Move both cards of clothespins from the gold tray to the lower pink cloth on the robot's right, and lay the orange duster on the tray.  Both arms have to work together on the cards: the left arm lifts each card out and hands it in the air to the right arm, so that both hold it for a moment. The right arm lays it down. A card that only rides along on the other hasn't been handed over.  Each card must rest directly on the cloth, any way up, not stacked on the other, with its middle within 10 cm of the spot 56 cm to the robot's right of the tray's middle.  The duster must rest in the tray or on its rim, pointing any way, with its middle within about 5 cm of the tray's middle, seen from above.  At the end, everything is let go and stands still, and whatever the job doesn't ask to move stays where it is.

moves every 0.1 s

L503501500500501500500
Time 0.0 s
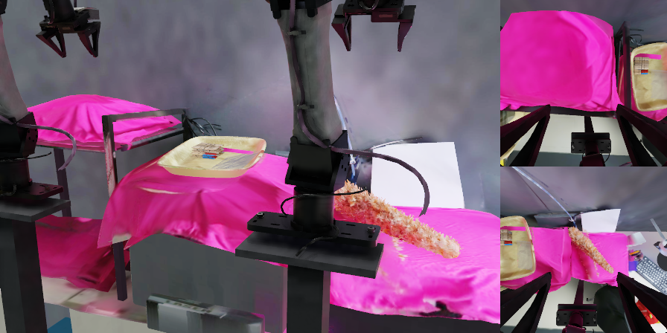C514 R559500484518587547593502462090 L395504547514589543594501467090

L505501500500503501500
L513503501499506502500
L518505501499509503500
L527507502498514505500
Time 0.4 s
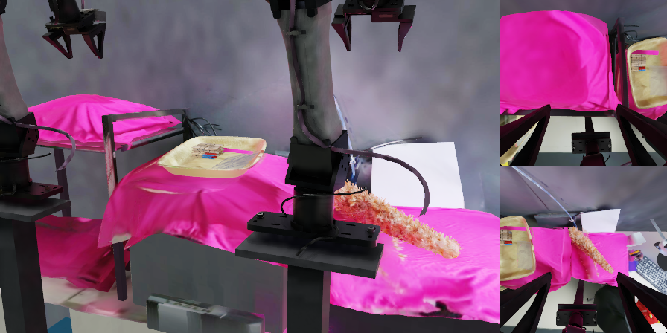C514 R559500484518587547593502462090 L400505547516590540592501461090

L533508503498517506500
L538508504499520507500
L540507505499522507500
L528502505501516505500
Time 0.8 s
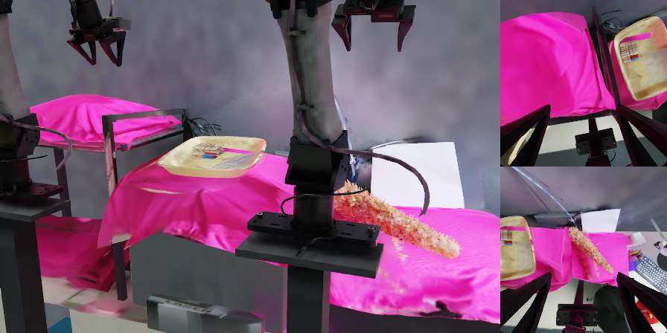C514 R559500484518587547593502462090 L413509547518593533581505442090

L528502505501516505500
L531503504500518506500
L526502504500515505500
L531506502499518506500
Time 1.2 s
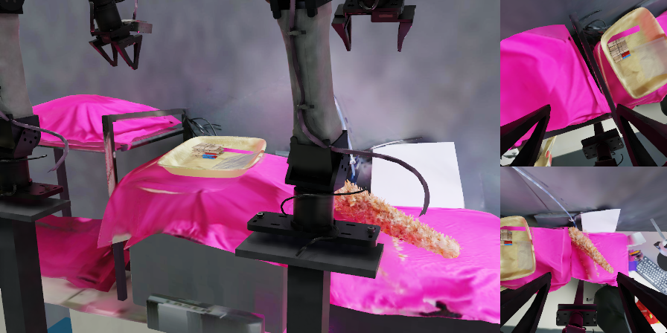C514 R559500484518587547593502462090 L422510548519593530571508430090

L531507500498519507500
L525504501499516506500
L529506500498518506500
L530508499498519507500
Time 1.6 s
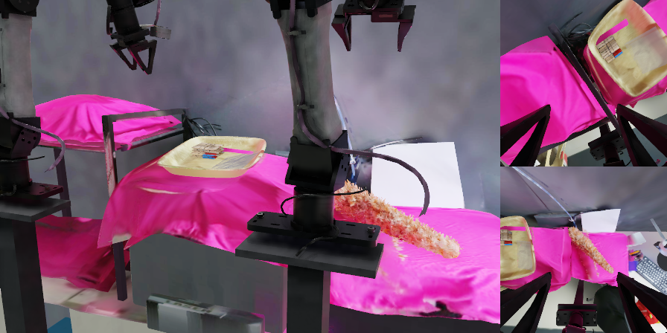C514 R559500484518587547593502462090 L432513549520595525558510419090

L525505499498516506500
L528508498497518507500
L529509497496520508500
L524506498497517507500
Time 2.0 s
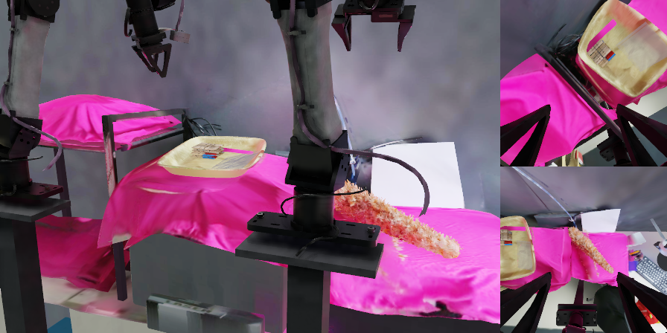C514 R559500484518587547593502462090 L445515551519596521541512409090

L527510497497519507500
L528511495496520509500
L522507497497517507500
L524513496496519508500
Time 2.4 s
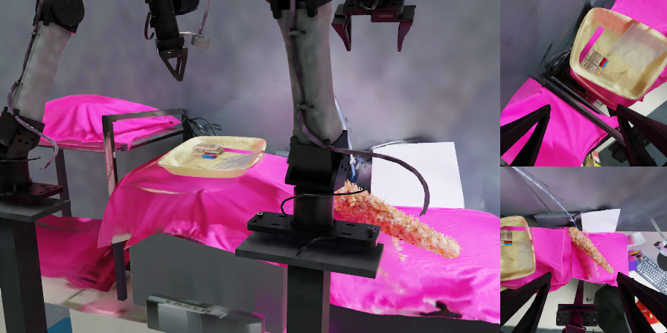C514 R559500484518587547593502462090 L456517551518597517523512403090

L522518495495521510500
L525523497495525511500
L525531498494527512500
L517539495493528513500
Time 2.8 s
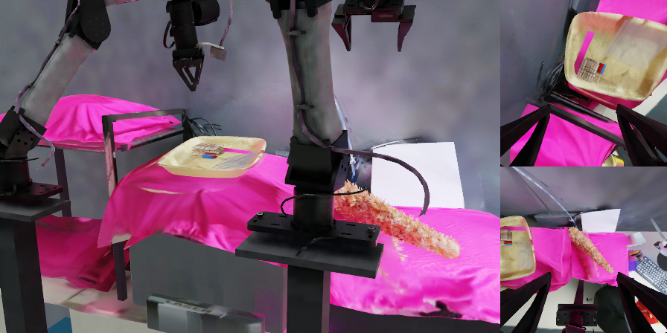C514 R559500484518587547593502462090 L466525553514598511500512401090

L512541496494528513500
L504528497495520510500
L503530499496519508500
L502531499496517508500
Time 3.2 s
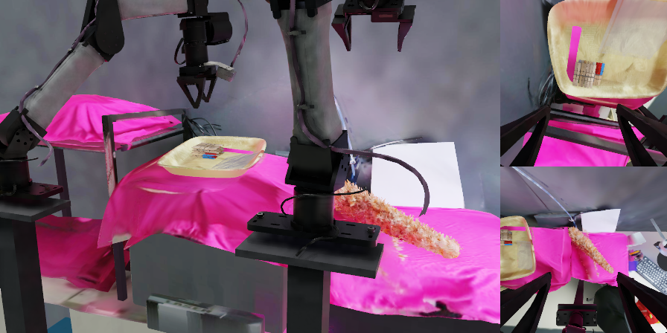C514 R559500484518587547593502462090 L469535553508599506480508402090

L502528499496515506500
L503530499497513506500
L502528498497511505500
L501527497497510505500
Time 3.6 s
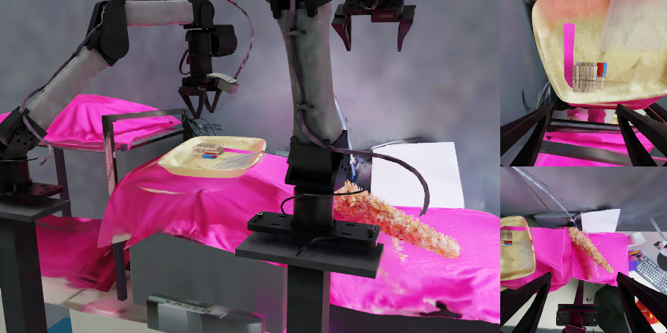C514 R559500484518587547593502462090 L471542554506600504469506405090

L500526497497508504500
L499525497497506504500
L498522497497505504500
L498517497498504503500
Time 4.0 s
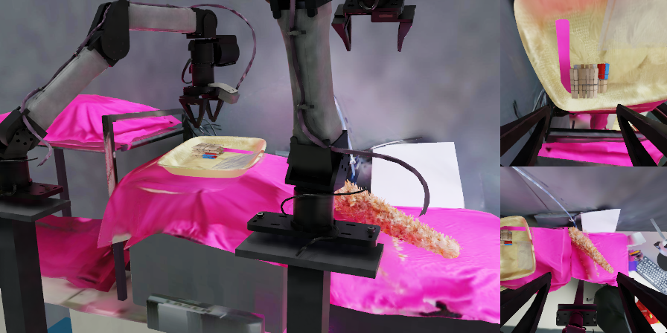C514 R559500484518587547593502462090 L471547554504600504464505407090

L498516496498503503500
L497516495497503503500
L498512495497502503500
L498511496498502502500
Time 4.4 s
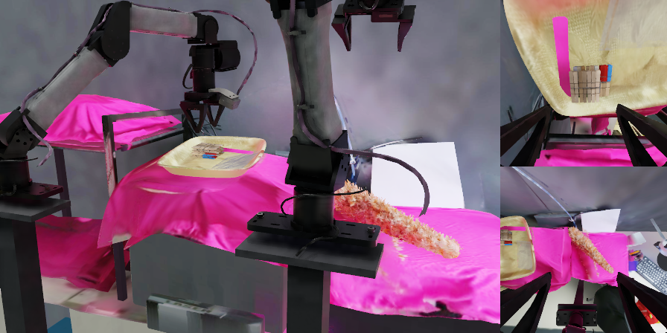C514 R559500484518587547593502462090 L472550554504600504463505407090

L497510495497502503500
L496509494497502503500
L496506494497502503500
L496506494497502503500
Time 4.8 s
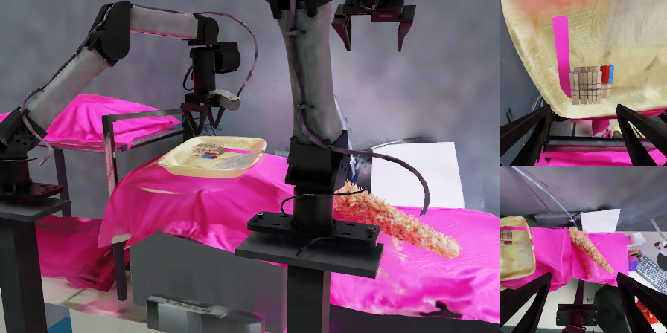C514 R559500484518587547593502462090 L472551554504600504463505407090

L495506494497502503500
L495506494497502503500
L495506493497502503500
L495505493497501503500
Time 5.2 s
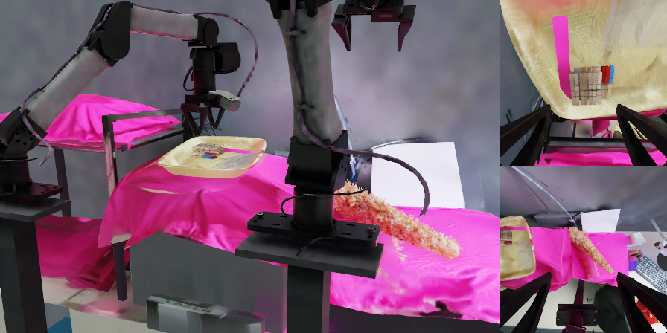C514 R559500484518587547593502462090 L472552554504600504463505407090

L495504493497501503500
L495503494497501503500
L495503494497501503500
L495503494497501503500
L495503494497501503500
L495503494497501503500
L496503494497501503500
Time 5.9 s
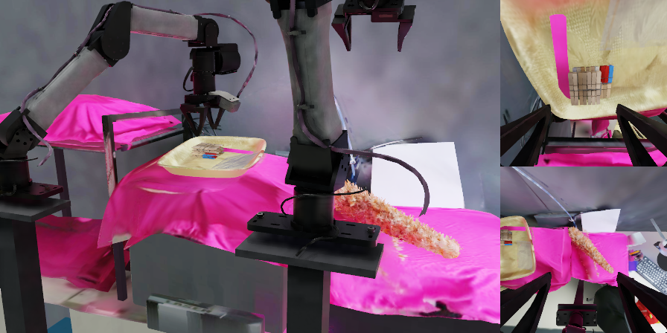C514 R559500484518587547593502462090 L471552554503600503463504407089

L496503495498501502500
L498503496
L499503497
L499502498
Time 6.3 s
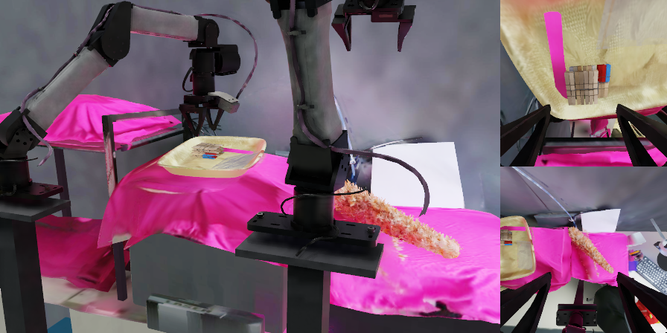C514 R559500484518587547593502462090 L471552553502600502462503407089

L499502498
L499501499
L499501499
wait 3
L500503499
L501505499
L501508499499500500494
L503509500500499500494
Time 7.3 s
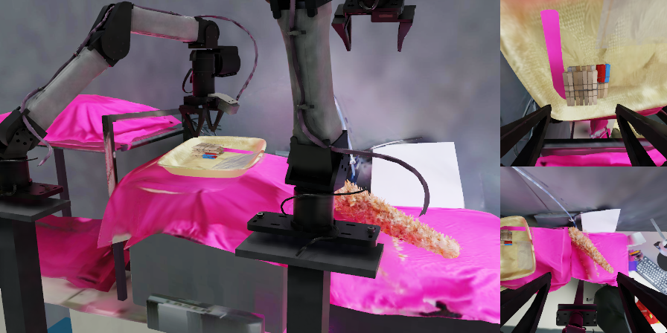C514 R559500484518587547593502462090 L471554553501600501462502407086

L504510501500499500494
L505510501500499500494
L504513501500498500495
L504514501
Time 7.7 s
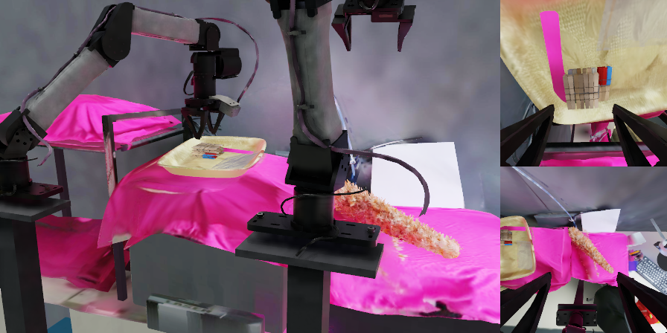C514 R559500484518587547593502462090 L471555553502600502462502408079

L503514501499497500495
L504514502500497500495
L504514501499497500500
L503515500499497500500
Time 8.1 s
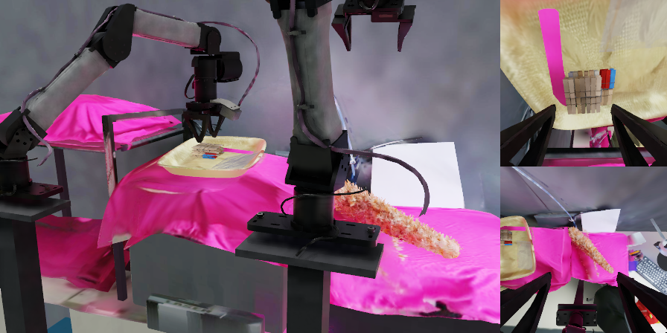C514 R559500484518587547593502462090 L472557553502600502462503407075

L503516500499497500500
L503515500499497500500
L503514500
L503514500
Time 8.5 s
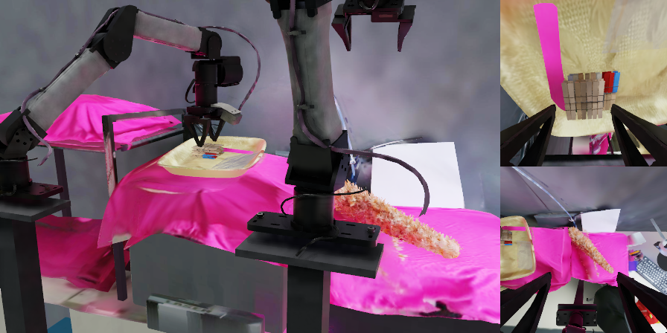C514 R559500484518587547593502462090 L472560554502600502463502407075

L502514499
L503513500
L503512500
L502510500500498500494
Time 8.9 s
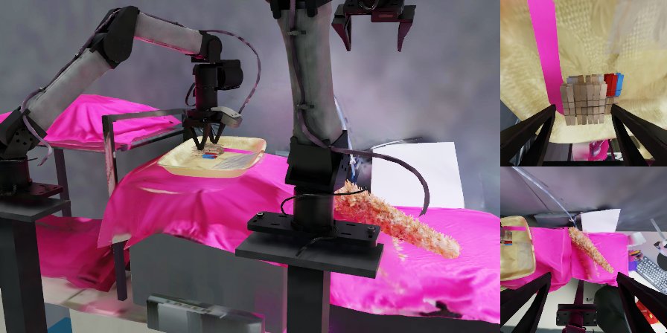C514 R559500484518587547593502462090 L472562554502600502463502407074

L502509499499498500494
L502508499499498500494
L502506499
L501506500
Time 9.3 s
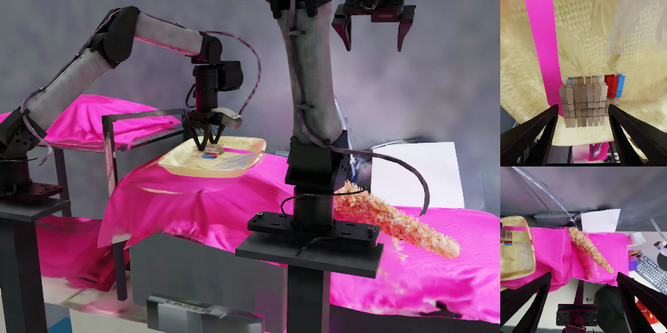C514 R559500484518587547593502462090 L472563554502600502463502407068

L501506499
L501506499
L501506499
L501506499499498500494
L501506499499498500494
L501506499499498500488
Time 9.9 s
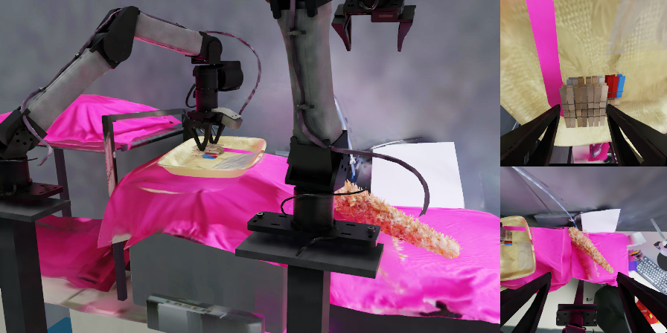C514 R559500484518587547593502462090 L473563554502600502463503407061

L501506499499498501488
L501506499499498501488
L501506499499498501488
L501506499499498501494
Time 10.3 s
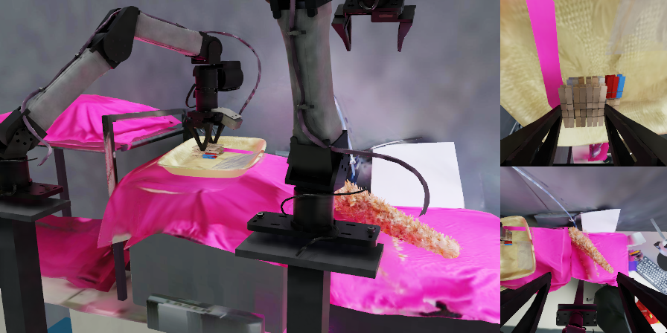C514 R559500484518587547593502462090 L473563554502600502463503407055

L501506499499498501494
L501506499499498500494
L501506499499498501504
L500500500500500500500
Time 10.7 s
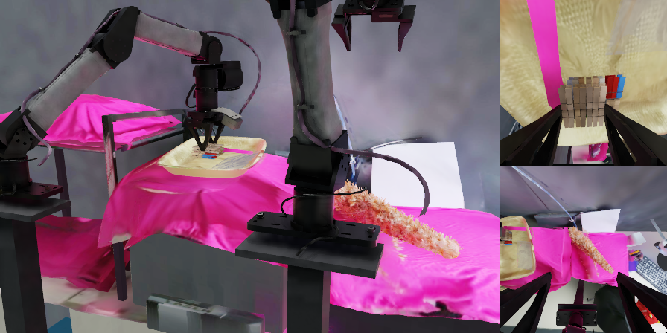C514 R559500484518587547593502462090 L473563554502600502464503407055

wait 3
R498501502501500502500 L500497500
R496501503501500503500 L500494500
R491503508503500508500 L501485499499500498500
R486506512505500513500 L502476498498500496500
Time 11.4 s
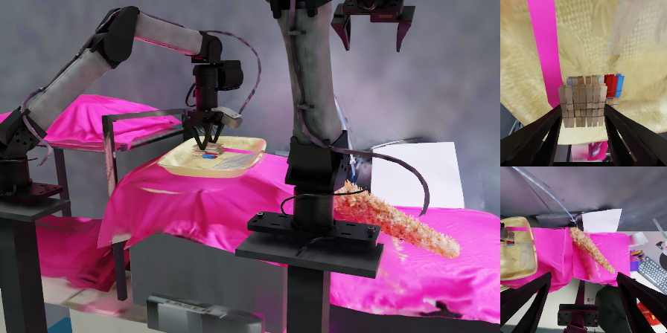C514 R558500484515587548593505462090 L473562553502600502464502407055

R480508516508500519500 L506468495496500490500
R476510520509500523500 L508462493494500485500
R474510523510500525500 L510458489492501479500
R474508525511501525500 L512449489491501474500
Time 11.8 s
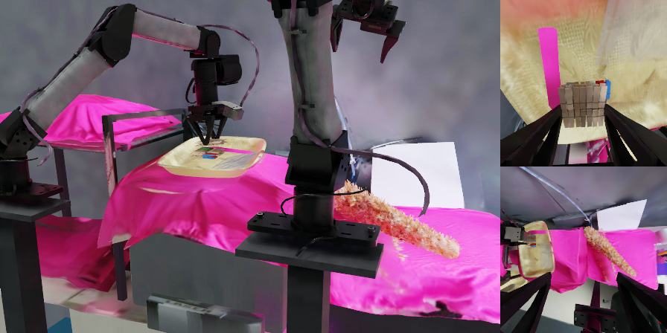C514 R552504489498585553589525463090 L475558550511599494464498407055

R473507525512501525500 L513444490491501470500
R473506525512501526500 L518443492492501468500
R473503526513500526500 L520447489492501467500
R472501526514500525500 L522449488492502467500
